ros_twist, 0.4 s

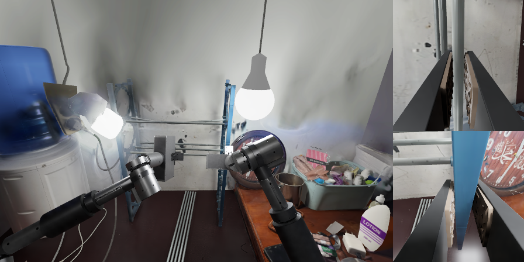R 682 -106 316, 86 -5 -50, -7 -100 -2, 15. L 748 87 313, 89 -23 -38, -39 2 -92, 8. Base. Camera 68 0 673, 94 1 -35, 1 -100 1

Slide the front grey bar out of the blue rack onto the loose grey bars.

right_twist: {linear: {x: 0.000, y: 0.000, z: 0.000}, angular: {x: 0.00, y: 0.00, z: 0.00}}
right_gripper: {position: 0.013}
left_twist: {linear: {x: -0.001, y: -0.021, z: 0.000}, angular: {x: 0.00, y: 0.00, z: 0.00}}
left_gripper: {position: 0.006}
cmd_vel: {linear: {x: 0.000, y: 0.000}, angular: {z: 0.000}}
